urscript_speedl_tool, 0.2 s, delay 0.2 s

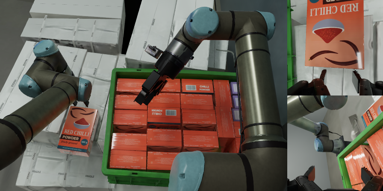R -7 717 375, -59 46 -66, 22 88 42, 87. L -267 997 524, 22 96 -17, -96 24 14, 51. Camera 1061, 0 87 49, 100 0 0

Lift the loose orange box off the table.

speedl(in_tool([0.007, 0.000, 0.006, 0.03, 0.02, 0.02]), a=5) # right
rq_move(0) # right
speedl(in_tool([0.000, -0.002, -0.012, 0.02, 0.01, 0.00]), a=5) # left
rq_move(108) # left
